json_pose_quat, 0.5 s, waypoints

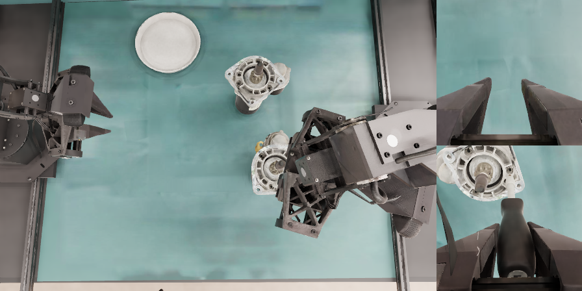R -117 -102 317, 0 4 -100, -96 28 1, 22. L 2 220 172, 1 -57 -82, -100 1 -1, 24. Camera -164 13 799, 19 -2 -98, 1 -100 2
{"right": {"position": [-0.117, -0.102, 0.317], "rotation": [0.012, -0.599, 0.800, 0.017], "gripper": 0.022}, "left": {"position": [0.002, 0.220, 0.172], "rotation": [0.206, 0.671, -0.680, 0.213], "gripper": 0.024}}

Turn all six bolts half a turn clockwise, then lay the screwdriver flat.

{"right": {"position": [-0.119, -0.099, 0.300], "rotation": [0.007, -0.600, 0.800, 0.007], "gripper": 0.000}, "left": {"rotation": [0.206, 0.671, -0.679, 0.214], "gripper": 0.025}}
